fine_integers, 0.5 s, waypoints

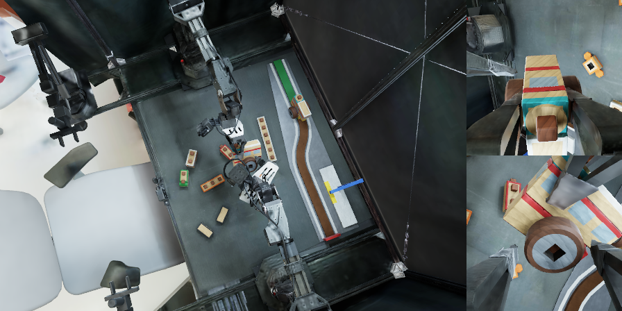R 20 -50 251, 1 69 -73, 81 43 41, 61. L -1 4 248, -14 -72 -68, 1 68 -73, 31. Camera -107 -197 1349, 8 18 -98, 93 -37 1
1983,-5009,25055,-12005,-23626,-9408,6140,-73,449,24837,-1056,-27663,12035,3118

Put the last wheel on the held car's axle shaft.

1931,-7763,27919,-12031,-23595,-9446,6258,2765,11308,14586,-3698,-29999,3815,0
